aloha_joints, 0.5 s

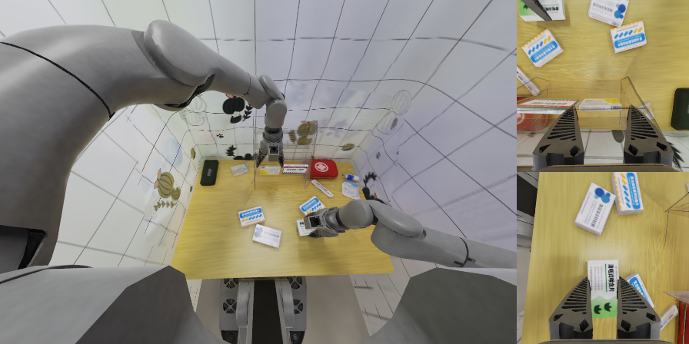R joints -74 -73 -26 -147 -25 -51 50, 255 -207 58, 18 15 -97, 98 10 19, 65. L joints -48 -4 136 -55 -9 -35 -48, 538 -30 158, 5 0 -100, -2 100 0, 120. Base. Head 0 53. Camera 53 25 745, 60 1 -80, 1 -100 0
[-0.831, -0.075, 2.382, -0.954, -0.153, -0.606, -0.846, 1.00, -1.300, -1.280, -0.459, -2.563, -0.445, -0.891, 0.881, 0.54, 0.000, 0.000, 0.000, 0.000, 0.929]

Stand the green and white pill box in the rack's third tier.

[-0.914, -0.042, 2.364, -1.038, -0.195, -0.598, -0.882, 1.00, -1.459, -1.294, -0.563, -2.677, -0.899, -0.966, 0.722, 0.52, 0.000, 0.000, 0.000, 0.000, 0.927]
